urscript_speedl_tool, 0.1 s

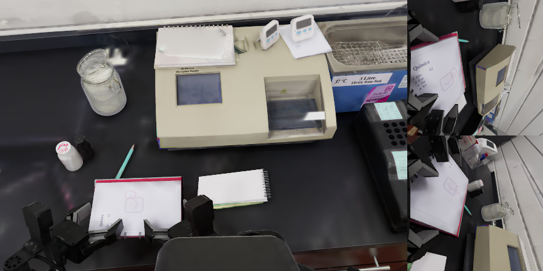R -110 766 293, -61 38 70, 79 26 55, 95. L -238 763 290, 55 38 74, 83 -27 -49, 94. Camera 859, -2 84 55, 100 3 0

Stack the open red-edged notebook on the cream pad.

speedl(in_tool([0.141, 0.055, -0.080, -0.01, 0.17, -0.08]), a=5) # right
rq_move(39) # right
speedl(in_tool([0.146, 0.093, 0.039, 0.04, 0.08, 0.13]), a=5) # left
rq_move(39) # left
